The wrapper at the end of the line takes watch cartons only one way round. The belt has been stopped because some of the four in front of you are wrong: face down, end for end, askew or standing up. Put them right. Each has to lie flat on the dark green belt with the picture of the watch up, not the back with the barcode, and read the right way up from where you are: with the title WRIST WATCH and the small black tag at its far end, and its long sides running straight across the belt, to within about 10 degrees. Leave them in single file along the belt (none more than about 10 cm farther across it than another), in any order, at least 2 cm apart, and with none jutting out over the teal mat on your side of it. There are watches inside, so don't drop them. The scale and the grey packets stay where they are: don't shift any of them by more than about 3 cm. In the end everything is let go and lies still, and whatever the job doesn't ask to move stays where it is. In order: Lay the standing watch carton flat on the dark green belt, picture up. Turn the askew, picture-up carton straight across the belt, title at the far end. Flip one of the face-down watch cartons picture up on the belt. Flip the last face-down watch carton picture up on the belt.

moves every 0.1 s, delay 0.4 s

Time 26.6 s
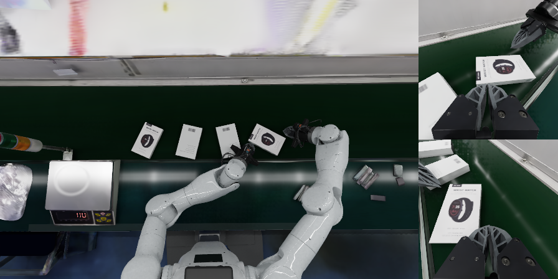C579 R589796317449581529550500587000e589709235 L548795301547564560581496441000e447755225

R500509498 L502510500
R498508496 L503510501
R498506495 L504507502
R498502494 L504503504
R500500495 L503501505
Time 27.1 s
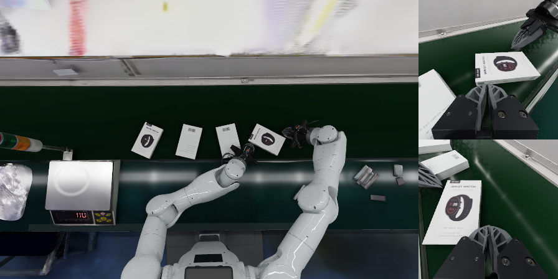C579 R588800317449581529550500587000e588712235 L548799301547564561581496441000e447755225

R501499491 L501500508
R503499487 L499500511
R504499489 L499499509
R502499488 L499499510
R501500486 L501499512
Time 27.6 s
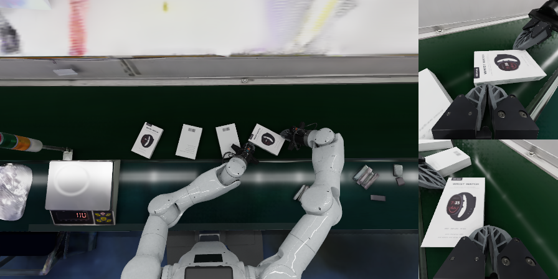C579 R587802314449581529550500587000e590710234 L549802303547565560581496441000e449754226

R500500488 L500499510
R499500488500499503500 L500499510
R498500486500499505500 L502499511
R500501489500500504500 L502498509
R497501489500500505500 L502499510
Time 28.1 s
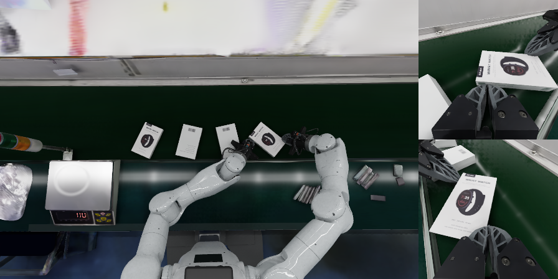C579 R588802309449581529550500587000e596704230 L549802308547565560581496441000e451752228

R495500486500499507500 L504499512
R497501489500499505500 L503498509
R497502490500500504500 L504499509
R495501488500499505500 L506499511
R494501485500499504500 L508499512
